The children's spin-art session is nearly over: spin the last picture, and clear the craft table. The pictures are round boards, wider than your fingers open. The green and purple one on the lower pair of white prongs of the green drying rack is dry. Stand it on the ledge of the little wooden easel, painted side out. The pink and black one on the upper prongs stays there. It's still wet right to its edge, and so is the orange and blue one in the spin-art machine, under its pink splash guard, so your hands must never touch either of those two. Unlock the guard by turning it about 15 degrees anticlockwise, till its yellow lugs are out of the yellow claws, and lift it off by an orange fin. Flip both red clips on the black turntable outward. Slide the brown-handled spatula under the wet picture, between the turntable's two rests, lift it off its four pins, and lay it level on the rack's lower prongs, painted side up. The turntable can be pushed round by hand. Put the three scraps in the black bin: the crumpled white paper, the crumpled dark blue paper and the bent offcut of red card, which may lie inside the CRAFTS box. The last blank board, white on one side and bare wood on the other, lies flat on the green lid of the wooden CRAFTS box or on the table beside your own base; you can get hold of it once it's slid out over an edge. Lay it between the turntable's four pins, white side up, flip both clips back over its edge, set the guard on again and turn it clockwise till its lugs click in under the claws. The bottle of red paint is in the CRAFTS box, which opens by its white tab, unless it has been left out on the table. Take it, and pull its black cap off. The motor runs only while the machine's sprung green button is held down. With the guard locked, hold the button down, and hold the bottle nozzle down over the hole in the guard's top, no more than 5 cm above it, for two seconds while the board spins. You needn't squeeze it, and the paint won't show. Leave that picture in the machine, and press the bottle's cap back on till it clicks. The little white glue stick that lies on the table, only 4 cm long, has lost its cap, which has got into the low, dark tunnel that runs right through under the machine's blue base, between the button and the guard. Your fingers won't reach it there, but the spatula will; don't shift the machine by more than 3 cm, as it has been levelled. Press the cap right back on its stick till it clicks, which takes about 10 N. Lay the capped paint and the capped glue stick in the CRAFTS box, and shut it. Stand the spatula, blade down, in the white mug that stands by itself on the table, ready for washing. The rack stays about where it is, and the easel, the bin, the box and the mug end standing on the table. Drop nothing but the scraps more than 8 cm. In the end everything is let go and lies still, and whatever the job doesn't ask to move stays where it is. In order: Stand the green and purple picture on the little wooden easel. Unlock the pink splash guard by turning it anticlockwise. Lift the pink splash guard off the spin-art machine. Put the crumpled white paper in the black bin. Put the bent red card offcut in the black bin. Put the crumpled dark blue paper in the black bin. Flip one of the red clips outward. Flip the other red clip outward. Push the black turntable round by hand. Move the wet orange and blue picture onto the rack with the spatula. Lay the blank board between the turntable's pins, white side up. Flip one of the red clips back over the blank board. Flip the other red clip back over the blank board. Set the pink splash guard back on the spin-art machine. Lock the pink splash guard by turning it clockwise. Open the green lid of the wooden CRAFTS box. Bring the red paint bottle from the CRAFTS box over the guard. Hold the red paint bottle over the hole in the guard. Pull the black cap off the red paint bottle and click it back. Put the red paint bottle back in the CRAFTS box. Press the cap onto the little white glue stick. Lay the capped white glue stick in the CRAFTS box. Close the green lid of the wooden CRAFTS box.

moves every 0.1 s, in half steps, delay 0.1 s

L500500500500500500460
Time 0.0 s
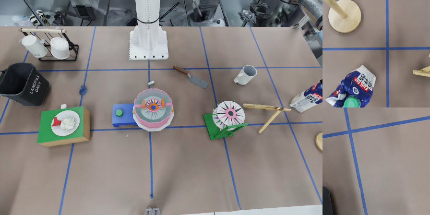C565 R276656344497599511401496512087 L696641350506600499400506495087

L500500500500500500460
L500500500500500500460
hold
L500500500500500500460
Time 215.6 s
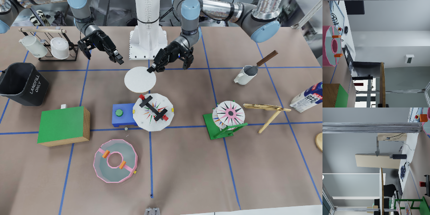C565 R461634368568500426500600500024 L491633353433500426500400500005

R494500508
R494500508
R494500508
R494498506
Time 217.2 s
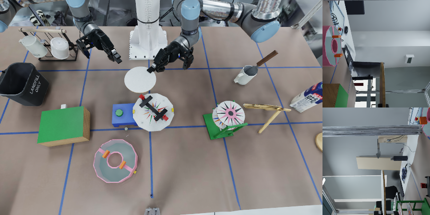C565 R459633367565499424503600501024 L491633353433500426500400500005

R442434371513552437500
R423422354516562421500
R401414343515568405500
R381410342513574389500
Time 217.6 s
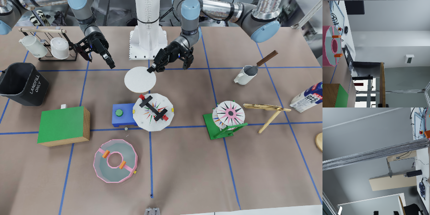C565 R453625353547489412528596503024 L491633353433500426500400500005

R365410347510578376500
R351416359505580364500
R344426374497580356500
R343440394489580349500
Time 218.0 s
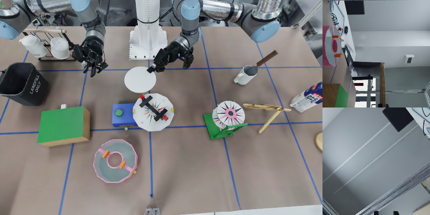C565 R438614334508480402570571492024 L491633353433500426500400500005

R348456413483580345500
R359470433476578343500
R378486450471578346500
R399498467465576350500
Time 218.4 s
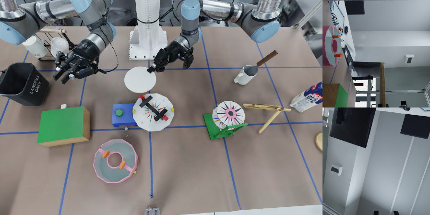C565 R419608323463484408591516461024 L491633353433500426500400500005

R423510478463574358500
R447516487462570366500
R470520493462566378500
R488520497463562390500
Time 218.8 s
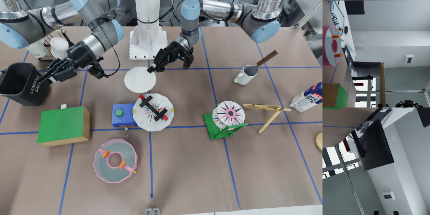C565 R408609320433505426566459437024 L491633353433500426500400500005

R504518498469556404500
R512514501472548419500
R516510499477540435500
R516506499484528453500
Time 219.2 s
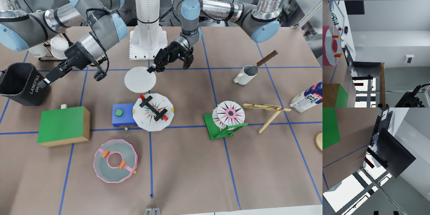C565 R407611320423528442523428434024 L491633353433500426500400500005

R512504499489518471500
R508502498495510484500
R504500498496506492500
hold
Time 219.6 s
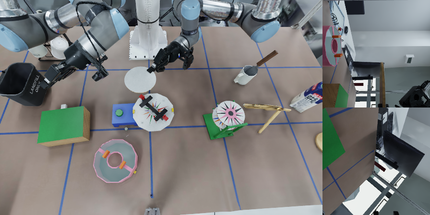C565 R409612320423536447509424436024 L491633353433500426500400500005

hold
hold
hold
hold
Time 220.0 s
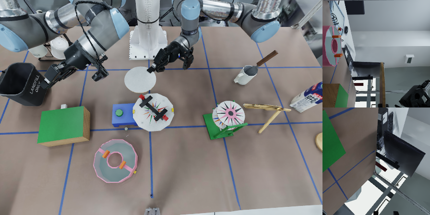C565 R409612320423536447508423436024 L491633353433500426500400500005

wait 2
R500506498500502498500
R506522492497508488500
R515550483491518474500
R525582471484532457500
R538614458477546439500
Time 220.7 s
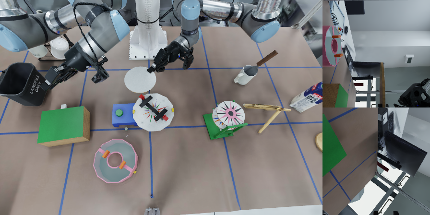C565 R410615318423540450500422438024 L491633353433500426500400500005

R553642442472560425500
R567662429468572412500
R580676414467582402500
R593680402467592396500
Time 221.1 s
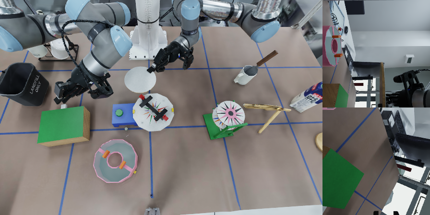C565 R416633311428559463460421453024 L491633353433500426500400500005

R601676391469600394500
R606664383473604395500
R608646379479606397500
R604622379487604401500
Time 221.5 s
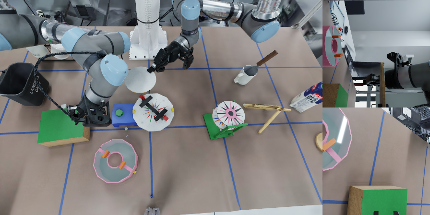C565 R428654298448583480417446489024 L491633353433500426500400500005

R596596384494598408500
R583570392500590416500
R569546405506580426500
R556528421509570438500
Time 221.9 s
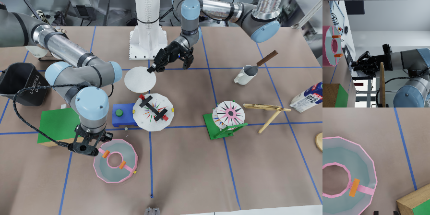C565 R438665286475596492405477523024 L491633353433500426500400500005

R541514438508556450500
R528506455508540464500
R517502471505526476500
R509500484503514486500
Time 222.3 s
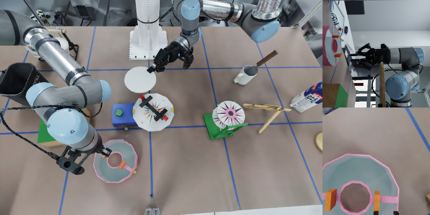C565 R444668277497600499412498547024 L491633353433500426500400500005

R504500492502506492500
R502500496
hold
hold
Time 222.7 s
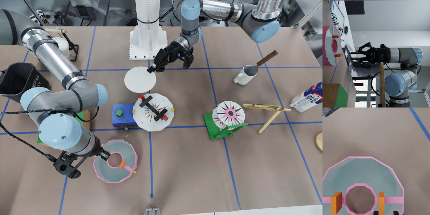C565 R445668276500600500413500550024 L491633353433500426500400500005

hold
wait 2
L502516496
L509558480
L524614461
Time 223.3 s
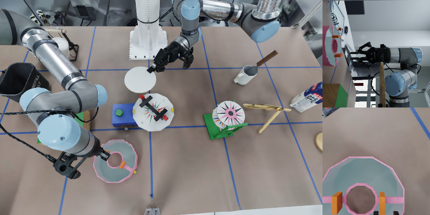C565 R445668276500600500413500550024 L491634353433500426500400500005

L547670444
L569704433500502500495
L585708434
L583674444
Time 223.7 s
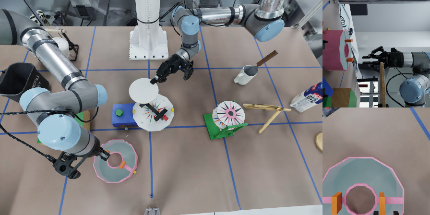C565 R444668276500600500413500550024 L496651347432500426500400500005

L564622461
L543574476
L525538487
L512518495
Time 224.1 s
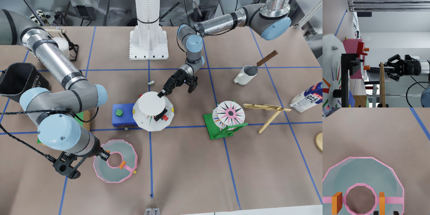C565 R445668276500600500413500550024 L504668342432500427500400500005

L506508496
L502504498
hold
hold
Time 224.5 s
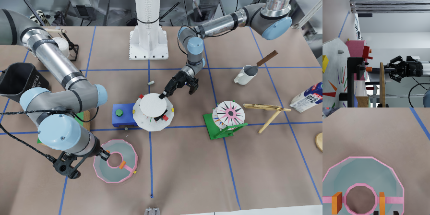C565 R445668276500600500413500550024 L505670341432500427500400500005

hold
L498496502
L498496502
L498496502
L498496502
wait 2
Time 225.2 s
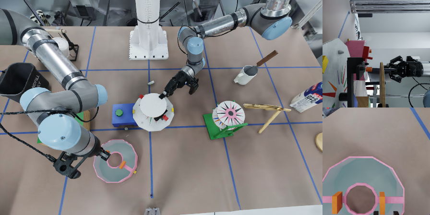C565 R445668276500600500413500550024 L505670341432500427500400500005

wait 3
L498508500
L498512498
L498518498
L498520496
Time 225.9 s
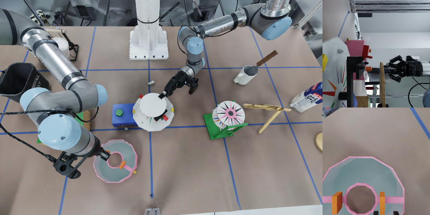C565 R445668276500600500413500550024 L505670341432500427500400500005

L498520498
L498520498
L498518498
L500518498
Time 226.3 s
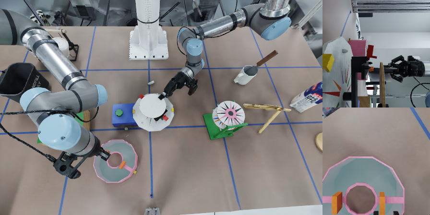C565 R445668276500600500413500550024 L504672341432500427500400500005

L500516498
L500514498
L500512498
L500510498
